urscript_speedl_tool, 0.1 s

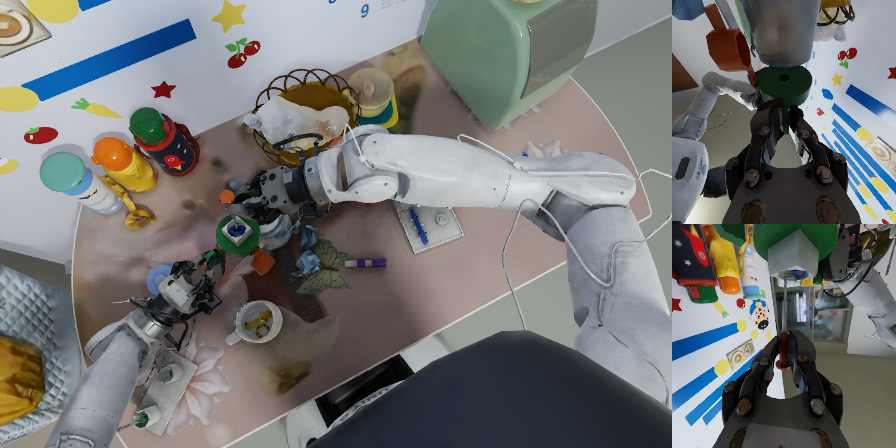R -174 658 206, -92 36 -16, 13 -9 -99, 11. L -229 762 137, 68 -7 73, -73 -1 68, 8. Camera 914, 0 97 26, 100 0 0

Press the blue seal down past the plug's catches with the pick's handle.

speedl(in_tool([-0.003, 0.001, -0.002, 0.00, 0.00, 0.00]), a=5) # right
rq_move(255) # right
speedl(in_tool([0.000, 0.000, 0.000, 0.00, 0.00, 0.00]), a=5) # left
rq_move(255) # left
